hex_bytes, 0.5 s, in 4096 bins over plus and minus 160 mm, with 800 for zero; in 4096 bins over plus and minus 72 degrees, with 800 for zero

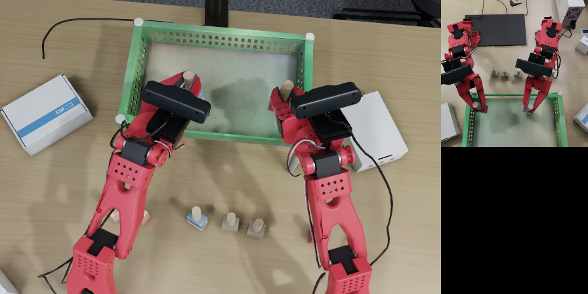R 100 615 327, -22 45 86, 96 -7 28, 14. L -28 609 342, 38 37 85, -90 -5 43, 12. Camera 831, 2 93 36, 100 -2 0

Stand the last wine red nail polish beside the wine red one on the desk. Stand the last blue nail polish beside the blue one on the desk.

5CE78B34D82A8287EFFFF9D86FF3588647FD837FFF
